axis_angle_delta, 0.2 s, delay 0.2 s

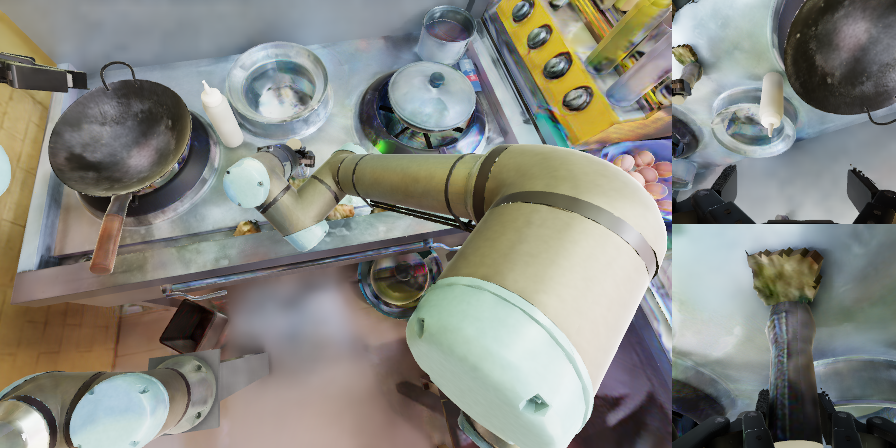R 530 58 119, 68 -22 -70, 30 96 -1, 41. L 498 380 427, 60 -30 -74, 45 89 0, 88. Camera 74 12 774, 35 -5 -94, -13 -99 0

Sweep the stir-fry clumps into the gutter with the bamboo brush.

right position: 0.0 1.1 0.2; rotation: 0.67 -0.73 -0.14 0.2; gripper: 0.1
left position: 0.0 0.0 0.0
